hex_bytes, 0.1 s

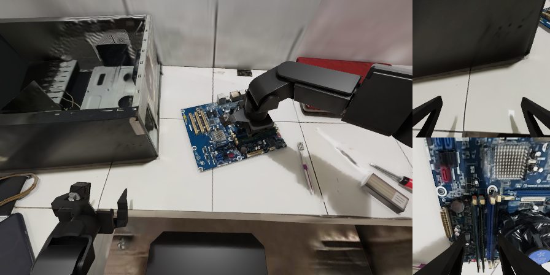R 144 485 326, 0 100 2, -28 -2 96, 41. L -251 469 125, -8 51 86, 99 17 -1, 99. Base. Camera 554, 1 85 52, 100 -2 0

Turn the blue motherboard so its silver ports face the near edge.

80180382080080080099F800800800800800800026800800800
